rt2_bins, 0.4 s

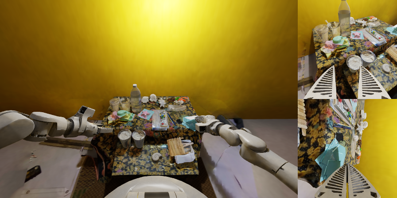R 671 -309 76, 87 13 -48, 47 8 88, 0. L 534 282 134, 63 -31 -71, -44 -90 0, 71. Base. Camera 37 24 656, 84 0 -54, 0 -100 -1

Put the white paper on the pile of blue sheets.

0 129 129 108 129 128 128 254 128 128 128 128 128 128 101 128 128 128
